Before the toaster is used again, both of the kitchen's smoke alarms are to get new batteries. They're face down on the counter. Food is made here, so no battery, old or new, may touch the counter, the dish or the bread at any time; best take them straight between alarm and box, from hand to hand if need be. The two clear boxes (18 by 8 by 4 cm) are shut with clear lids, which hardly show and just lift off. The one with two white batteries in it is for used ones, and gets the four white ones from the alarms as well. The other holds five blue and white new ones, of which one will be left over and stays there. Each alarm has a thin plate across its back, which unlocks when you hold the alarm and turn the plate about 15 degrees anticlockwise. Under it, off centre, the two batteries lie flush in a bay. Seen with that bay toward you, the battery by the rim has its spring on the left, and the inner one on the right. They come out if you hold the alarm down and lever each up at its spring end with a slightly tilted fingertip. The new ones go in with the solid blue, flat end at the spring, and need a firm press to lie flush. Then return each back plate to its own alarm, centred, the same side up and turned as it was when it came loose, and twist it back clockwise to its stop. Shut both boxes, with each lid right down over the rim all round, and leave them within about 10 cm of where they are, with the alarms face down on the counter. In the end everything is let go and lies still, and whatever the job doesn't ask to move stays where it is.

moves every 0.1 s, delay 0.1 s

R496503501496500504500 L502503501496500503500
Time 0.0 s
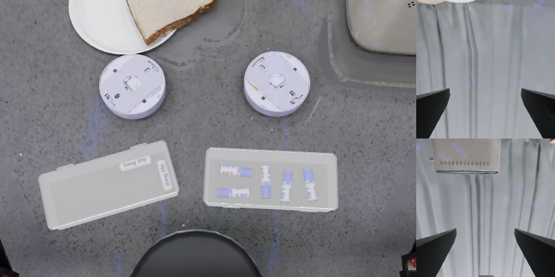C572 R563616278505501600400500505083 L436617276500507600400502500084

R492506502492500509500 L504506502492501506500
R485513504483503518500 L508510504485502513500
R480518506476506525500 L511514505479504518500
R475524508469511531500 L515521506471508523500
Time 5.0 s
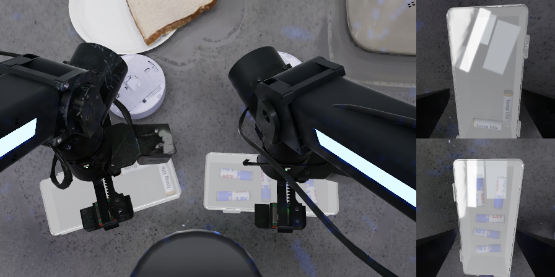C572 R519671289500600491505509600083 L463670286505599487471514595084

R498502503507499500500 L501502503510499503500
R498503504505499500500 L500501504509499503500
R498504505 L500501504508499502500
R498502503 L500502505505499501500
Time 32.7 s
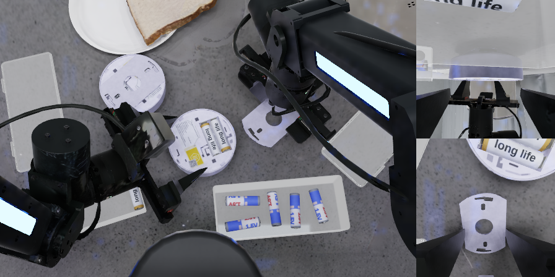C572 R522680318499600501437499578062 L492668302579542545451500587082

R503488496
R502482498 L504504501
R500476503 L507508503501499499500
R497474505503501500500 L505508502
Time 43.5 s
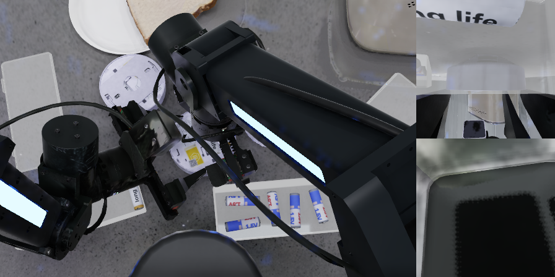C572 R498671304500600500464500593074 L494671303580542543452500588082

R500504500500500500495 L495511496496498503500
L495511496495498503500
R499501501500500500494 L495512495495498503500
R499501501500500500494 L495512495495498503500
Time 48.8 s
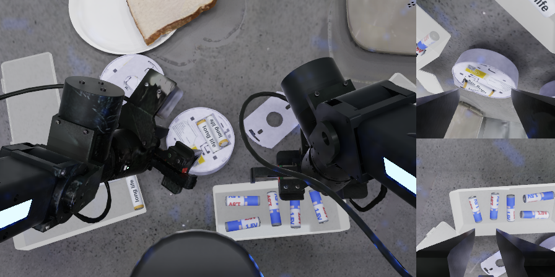C572 R533668284502600499400502494029 L491666301553578534421531553057

R505503502502487501500 L513496510466461516482
R501499504502494501500 L512498509469458518487
R499498505 L511499508476461517484
R499497505 L510501507481464517490
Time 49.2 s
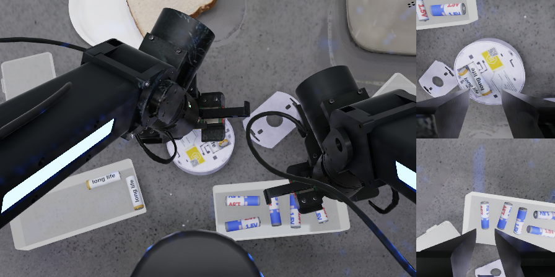C572 R536669283502600498402501478025 L496665305520597513402520497034

R499497505 L507501506489473513492
R499497505 L506501504494481509500
R499498504 L505498505498490503500
R499498503 L506497506501495499500
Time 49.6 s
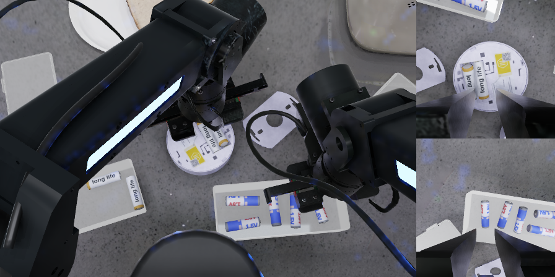C572 R536669284502600499403501478025 L498667306498600500406498466024

R499499502 L506496507503498497500
L507496508503499496500
L507496508503500496500
L507496508503500496500
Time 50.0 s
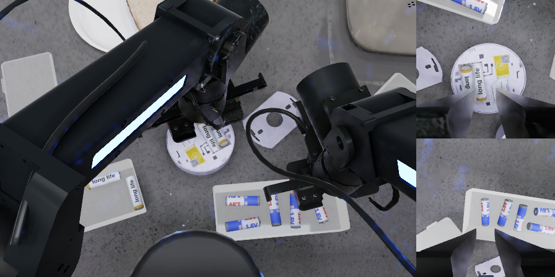C572 R536669284501600500403501478025 L498667306497600498407497464023

L507496507503500497500
L505497505502500498500
L503498503
L502499501
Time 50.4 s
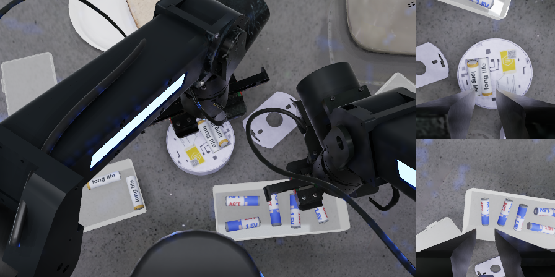C572 R536669284501600500403501478025 L499666307499600501407500463023

hold
hold
R500509500 L499501502500493499500
R500518499500498500500 L497502504500486499500
R501521498 L496506504500489500500
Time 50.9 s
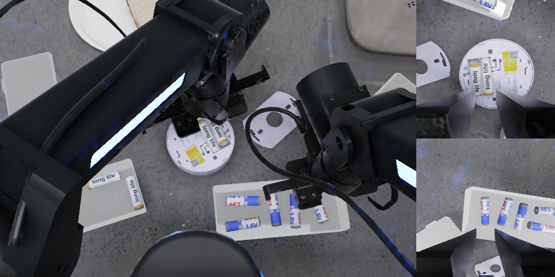C572 R536671285501600501403501477025 L499666308500600501409501459023

R501518499 L497509502500495500500
R500513500 L498511500
R500510499 L498511499
R501509498 L498510498
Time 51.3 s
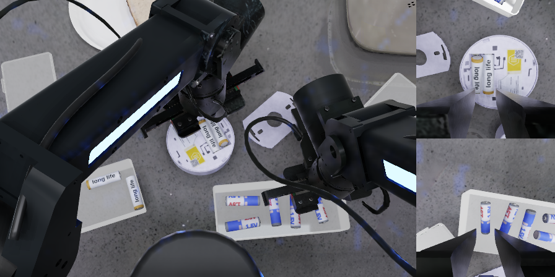C572 R536676285501600501403501476025 L499668309501600502412502453023

R501509498 L498509499
R501507498 L498507499
R500506498 L498505499
R500504497 L498504499499499501477
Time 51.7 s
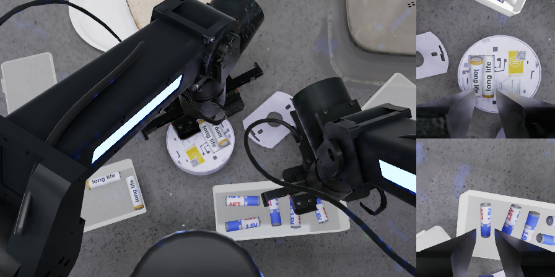C572 R536678285501600501403501476025 L499670309501600502412502453023

R501503497 L498504498499499501477
R501503497 L498503498499500501488
R500502497 L498503498499500501488
R500502497 L498503498499500501488
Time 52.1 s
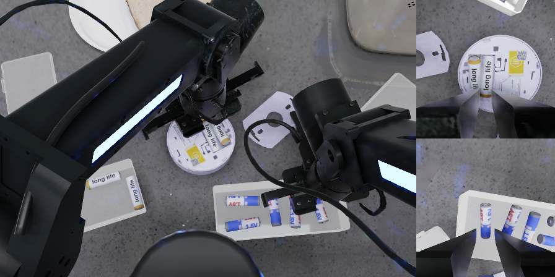C572 R536679285501600501403501476025 L499670309501600502412502453013

R500502498499499500475 L498503498
R500501498499499500475 L498503499
R500500499500499500488 L498503499
R500500499500500500488 L499502499
